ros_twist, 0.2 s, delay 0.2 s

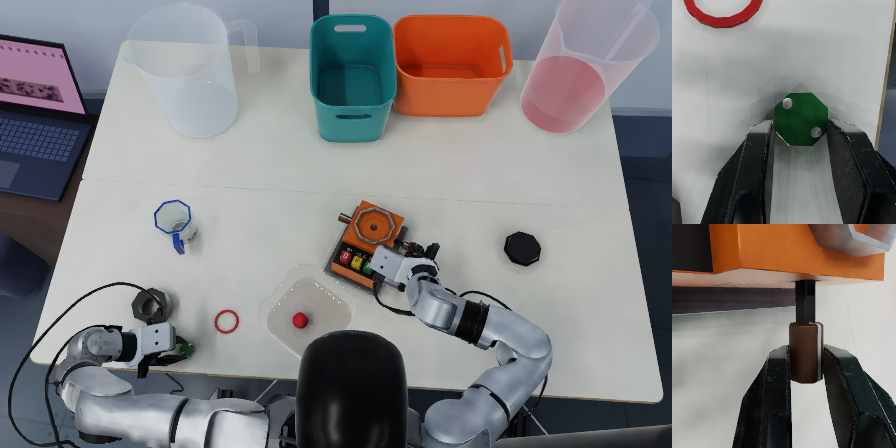R 353 -122 61, 75 6 -66, 65 -29 71, 16. L 148 304 13, 13 -64 -76, -98 -19 -1, 25. Camera -16 21 990, 41 1 -91, 5 -100 1

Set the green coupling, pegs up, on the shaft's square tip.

right_twist: {linear: {x: 0.005, y: 0.019, z: 0.005}, angular: {x: 0.02, y: -0.03, z: 0.02}}
right_gripper: {position: 0.010}
left_twist: {linear: {x: 0.000, y: 0.000, z: 0.000}, angular: {x: 0.00, y: 0.00, z: 0.00}}
left_gripper: {position: 0.010}
